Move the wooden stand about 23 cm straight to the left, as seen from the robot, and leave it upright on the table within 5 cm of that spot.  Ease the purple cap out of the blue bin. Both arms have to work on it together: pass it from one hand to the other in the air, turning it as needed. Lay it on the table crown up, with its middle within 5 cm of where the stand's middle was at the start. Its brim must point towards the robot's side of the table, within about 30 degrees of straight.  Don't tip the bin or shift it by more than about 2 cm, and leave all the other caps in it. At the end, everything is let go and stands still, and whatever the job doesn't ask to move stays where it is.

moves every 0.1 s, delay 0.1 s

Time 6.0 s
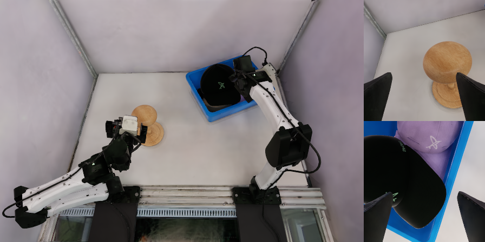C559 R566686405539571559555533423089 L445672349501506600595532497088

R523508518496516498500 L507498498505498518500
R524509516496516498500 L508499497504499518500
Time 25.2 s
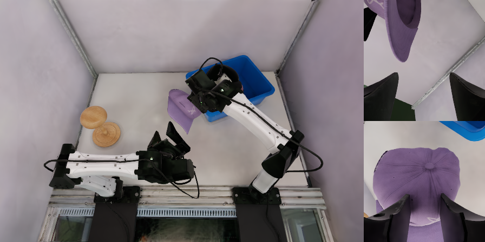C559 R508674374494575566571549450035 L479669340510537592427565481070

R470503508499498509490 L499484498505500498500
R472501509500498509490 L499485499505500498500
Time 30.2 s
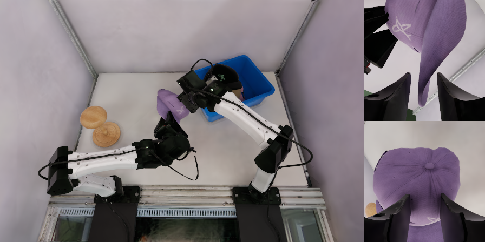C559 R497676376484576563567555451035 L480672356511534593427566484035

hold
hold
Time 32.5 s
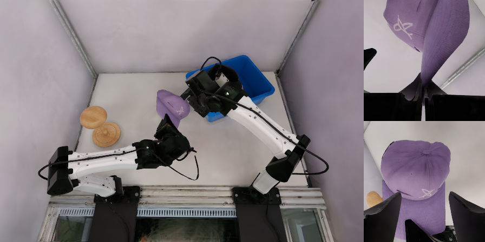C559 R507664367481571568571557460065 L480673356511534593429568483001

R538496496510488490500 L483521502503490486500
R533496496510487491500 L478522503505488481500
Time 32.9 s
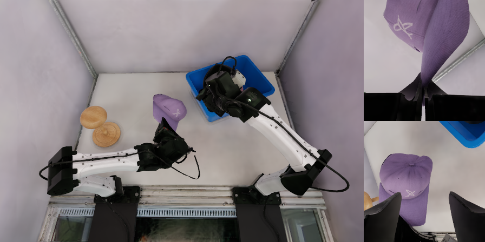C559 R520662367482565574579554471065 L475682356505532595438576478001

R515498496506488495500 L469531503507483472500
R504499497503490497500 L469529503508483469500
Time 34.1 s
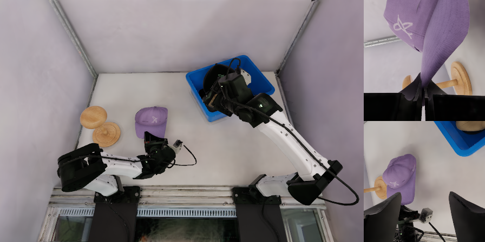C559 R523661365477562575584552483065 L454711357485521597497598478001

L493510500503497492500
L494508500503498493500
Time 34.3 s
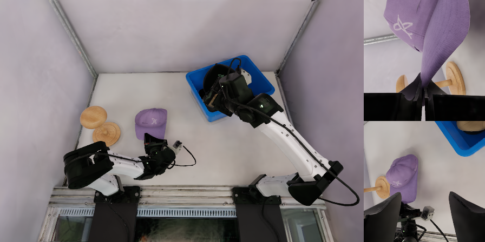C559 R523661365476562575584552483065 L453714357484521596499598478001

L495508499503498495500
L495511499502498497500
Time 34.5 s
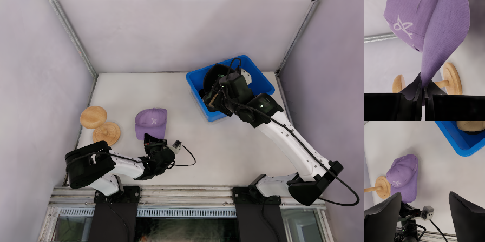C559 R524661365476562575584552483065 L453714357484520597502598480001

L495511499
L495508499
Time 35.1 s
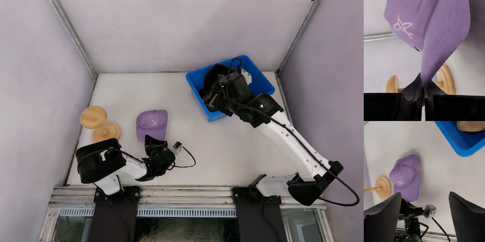C559 R524661365477562575584552483065 L453719357484520597503598480001

L495500499
L494500499
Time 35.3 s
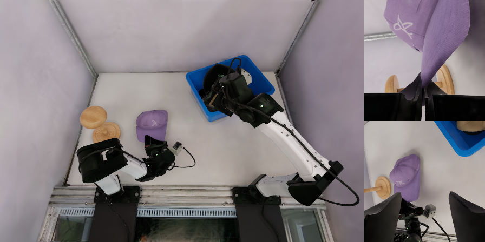C559 R524661365477562575584552483065 L453719357484520597505598481001

L494501498
L493501498
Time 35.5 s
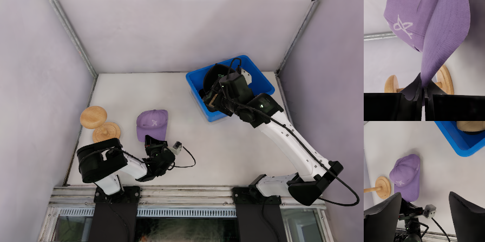C559 R524661365477562575584552483065 L453719357484519597505598481001

L494501498
L496500499
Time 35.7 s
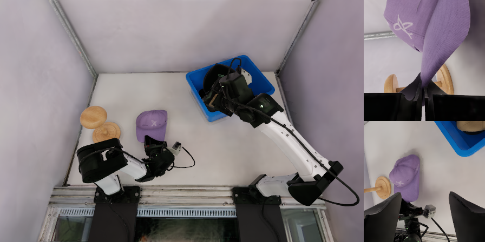C559 R524661365477562575584552483065 L452719357483519597504598481001

hold
hold
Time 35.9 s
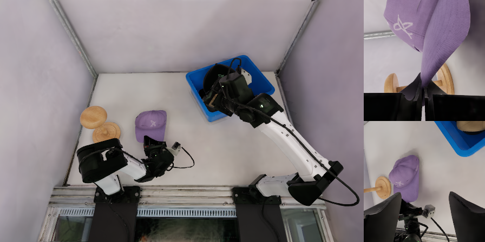C559 R524661365477562575584552483065 L451719357483519597504598481001

hold
hold
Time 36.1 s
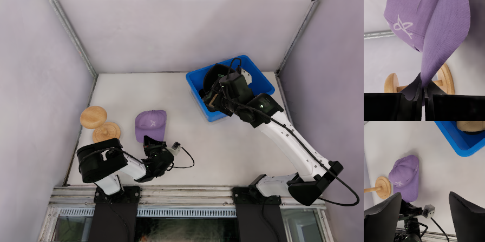C559 R524661365477562575584552483065 L451719357483519597504598481001

hold
L500503498498500499540
L501506496496500499540
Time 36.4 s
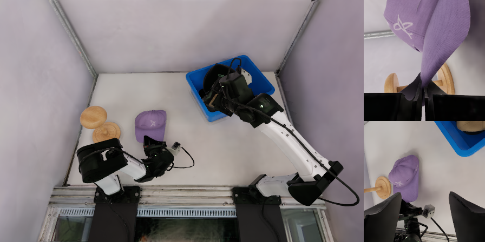C559 R524661365477562575584552483065 L451719357483519597504598481007

L501512491493500498540
L504517487490501497512
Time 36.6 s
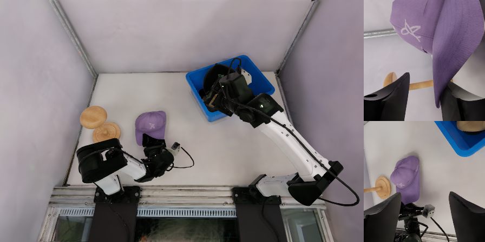C559 R524661365477562575584552483065 L450720356481521596504598480042

L506522483487502496508
L506526479485503496500
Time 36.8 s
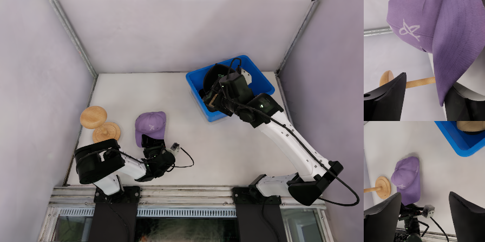C559 R524661365477562575584552483065 L450722354481524595506597477050

L504529476482503496500
L503530473480503496500
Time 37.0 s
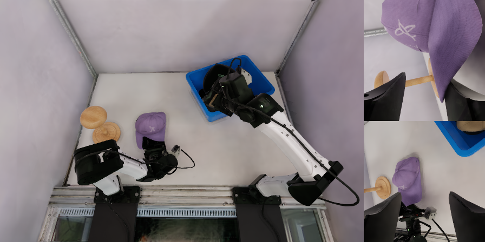C559 R524661365477562575584552483065 L451725352482530594507595471050

L503520469479503496500
L503512464478504496500
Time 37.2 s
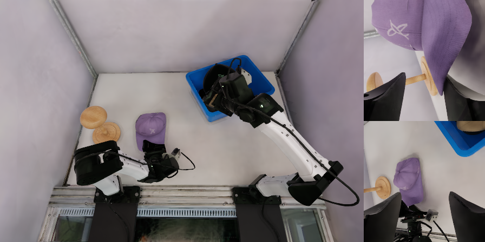C559 R524661365477562575584552483065 L451729348484537592508593464050

L501488467480504497500
L498469472481504498500
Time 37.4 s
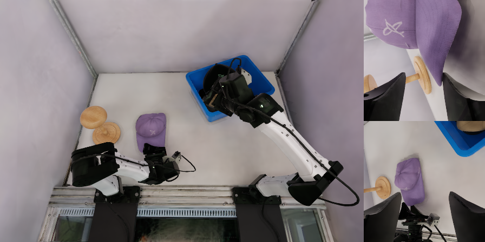C559 R524661365477562575584552483065 L453728344489544589510590457050

L494456479484503501500
L492452483485503503500
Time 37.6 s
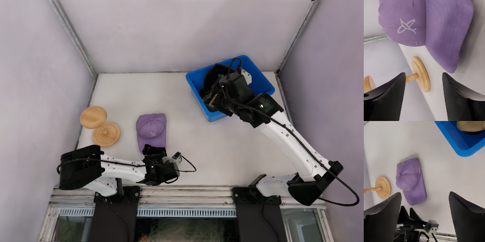C559 R524661365477562575584552483065 L455722342492548588513588454050

L489466485487503507500
L488478486488503509500
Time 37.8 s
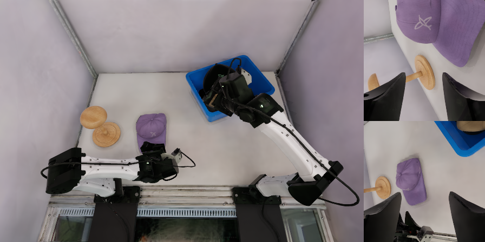C559 R524661365477562575584552483065 L455714342494551586516586451050

L488493488490502509500
L491499490491502507500
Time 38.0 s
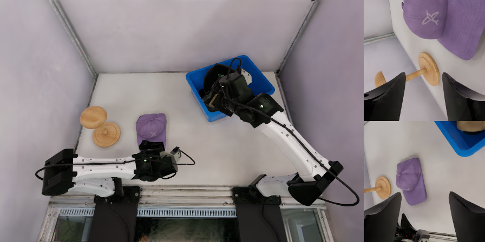C559 R524661365477562575584552483065 L453710341492553584512584448050

L495501491493502504500
L498500492494501502500
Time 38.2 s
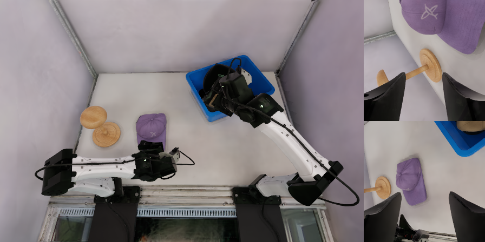C559 R524661365477562575584552483065 L452710340491554583510584446050

L500500493494501501500
L500499493495501500500
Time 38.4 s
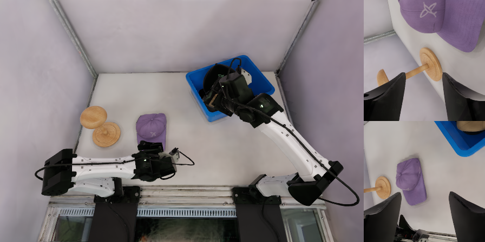C559 R524661365477562575584552483065 L452710340490555583509583445050

L501500494496501500500
L499501496497501500500
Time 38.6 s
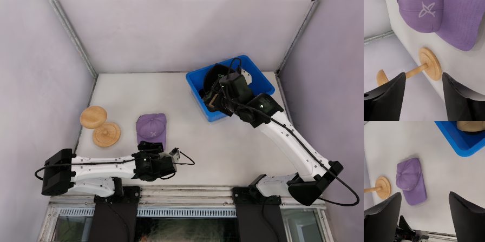C559 R524661365477562575584552483065 L453710339491557582509582444050

L499501498
hold
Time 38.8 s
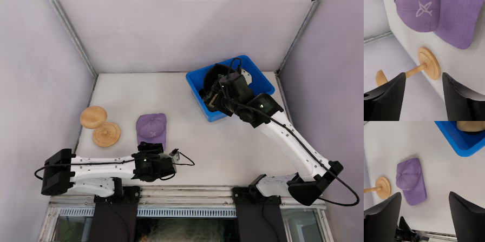C559 R524661365477562575584552483065 L452710338491558581508581443050

hold
hold
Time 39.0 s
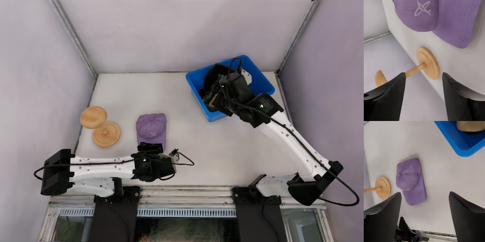C559 R524661365477562575584552483065 L452710338491559580508581442050

hold
hold
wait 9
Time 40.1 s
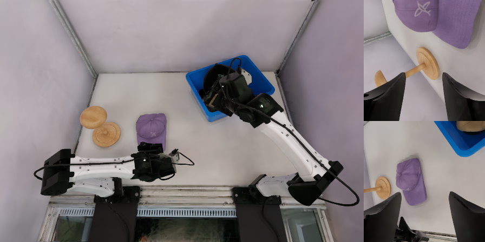C559 R524661365477562575584552483065 L452710338492559580508581442050

done
